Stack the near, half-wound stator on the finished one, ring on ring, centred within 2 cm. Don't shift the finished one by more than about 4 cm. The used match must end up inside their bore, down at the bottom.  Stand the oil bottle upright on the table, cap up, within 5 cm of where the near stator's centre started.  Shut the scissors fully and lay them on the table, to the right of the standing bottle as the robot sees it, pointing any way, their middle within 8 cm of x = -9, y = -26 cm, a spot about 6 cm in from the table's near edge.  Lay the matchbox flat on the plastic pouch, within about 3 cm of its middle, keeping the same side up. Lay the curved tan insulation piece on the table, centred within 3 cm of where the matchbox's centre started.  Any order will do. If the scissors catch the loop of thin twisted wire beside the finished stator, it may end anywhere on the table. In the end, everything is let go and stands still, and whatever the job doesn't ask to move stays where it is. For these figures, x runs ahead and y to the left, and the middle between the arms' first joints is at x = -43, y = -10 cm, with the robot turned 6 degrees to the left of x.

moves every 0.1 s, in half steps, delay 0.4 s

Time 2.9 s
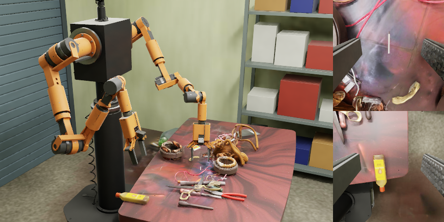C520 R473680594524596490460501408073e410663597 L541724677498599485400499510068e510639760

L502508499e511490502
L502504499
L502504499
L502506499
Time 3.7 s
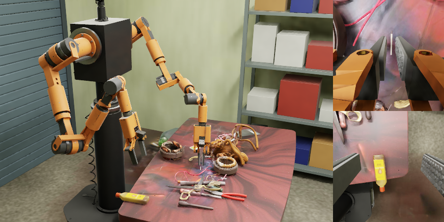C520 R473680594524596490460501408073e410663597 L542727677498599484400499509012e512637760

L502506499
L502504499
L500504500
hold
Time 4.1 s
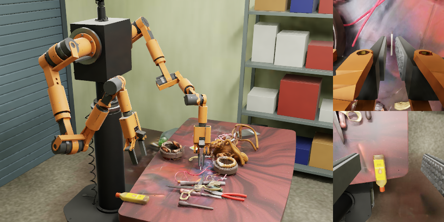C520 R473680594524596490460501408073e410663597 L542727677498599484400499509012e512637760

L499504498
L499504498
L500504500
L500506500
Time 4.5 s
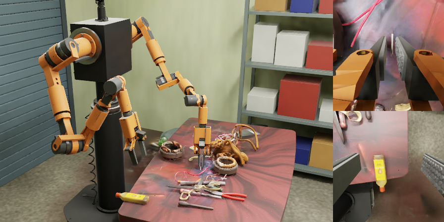C520 R473680594524596490460501408073e410663597 L542729677498599485400499510012e511637760

L500504500
L500504500
hold
hold
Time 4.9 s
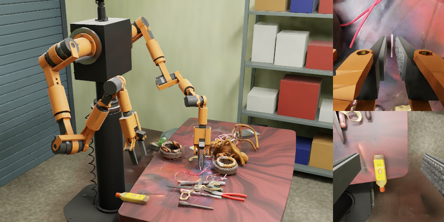C520 R473680594524596490460501408073e410663597 L542729677498599484400499510012e511637759

hold
hold
L500502500
L498504501
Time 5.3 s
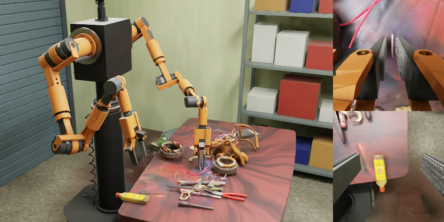C520 R473680594524596490460501408073e410663597 L542730677498599484400499510012e511637759

L498508501
L498512501
L497512499
L499508498
L500502500500498500495
L500502500500498500495
L499502498500500500495
L502502499
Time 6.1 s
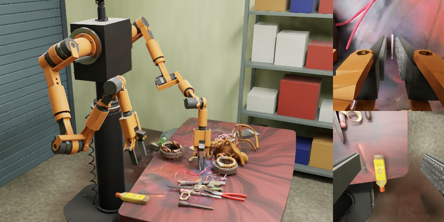C520 R473680594524596490460501408073e410663597 L542732677498599485400500510012e511637759

hold
hold
hold
hold
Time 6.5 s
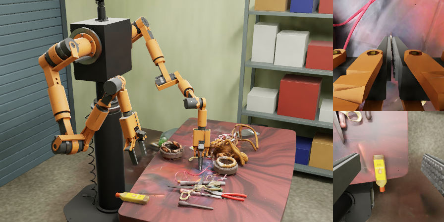C520 R473680594524596490460501408073e410663597 L541732676498599485400499509002e510637758

L500496500
L500492500
L500486500
L500482500
L500482500
L500482500
L501484502
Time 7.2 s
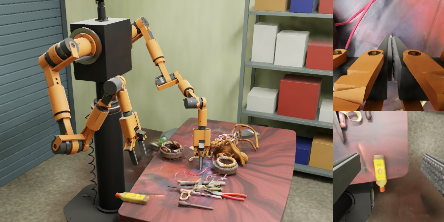C520 R473680594524596490460501408073e410663597 L542731677498599485400499509001e511637759

L501488502
L500496500
hold
hold
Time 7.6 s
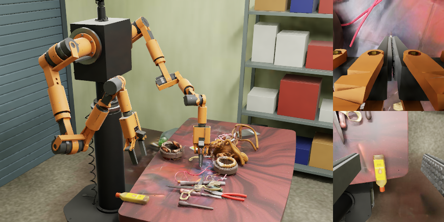C520 R473680594524596490460501408073e410663597 L542728677498599485400499509001e511637760

hold
L533464462485484499500e510488498
L597392394461454497500e528464494
L610372387456452497500e529458491
L553432448478480498500e515480499
L509488490
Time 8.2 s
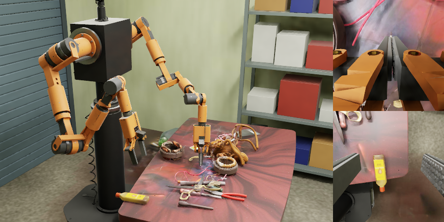C520 R473680594524596490460501408073e410663597 L542726677498599485400499509001e512637760

hold
hold
hold
L525514527496496501500e505516526
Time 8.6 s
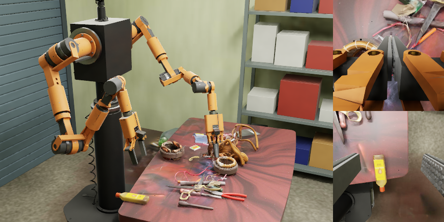C520 R473680594524596490460501408073e410663597 L559706659507592462401500483001e516631759

L577536580489488500500e513546574
L588542595490486497500e510550584
L543524552496494500500e504524539
L506506511
hold
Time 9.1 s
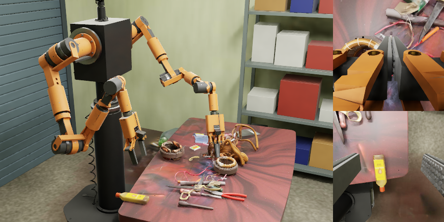C520 R473680594524596490460501408073e410663597 L563708663507591459402499481001e517633762

hold
hold
L501504497
L502508493
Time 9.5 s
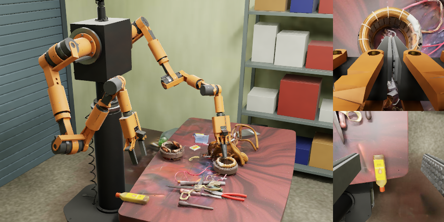C520 R473680594524596490460501408073e410663597 L571714674509590458403499476001e518639772

L504514488
L505518485
L505520485e512478487
L504520488e515476488
L504520488
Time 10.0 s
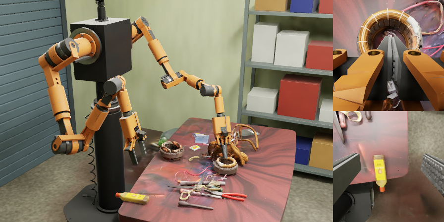C520 R473680594524596490460501408073e410663597 L572715673510590457403499476001e518638771

L503524490
L501522491
L503518490
L502512493
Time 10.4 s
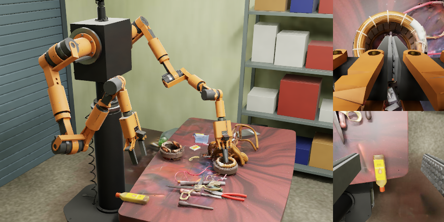C520 R473680594524596490460501408073e410663597 L573720670509590457403499476000e519634767

L500506496e509486497
L499502498500500500511e511490500
L503500501502500499511
L503500501500500500509
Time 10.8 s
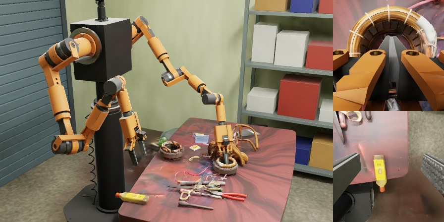C520 R473680594524596490460501408073e410663597 L573724668509590457403499477000e519631763

hold
hold
hold
hold
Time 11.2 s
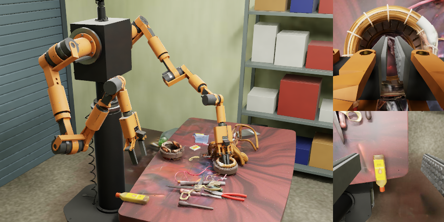C520 R473680594524596490460501408073e410663597 L573725668509590458403499476009e520630762

L499496503
L499490503
L498482507
L498478511
L499478513
L498478511
